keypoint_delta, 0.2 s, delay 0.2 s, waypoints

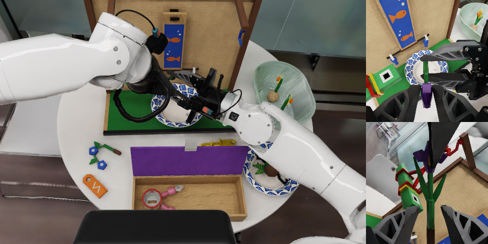R 0 588 499, -86 -4 50, 33 -79 51, 25. L -22 552 464, 28 79 54, 87 4 -50, 12. Camera 847, 5 84 54, 100 -6 0

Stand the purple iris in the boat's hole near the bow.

R497498501508484512492523487 L500500500490499506511500494
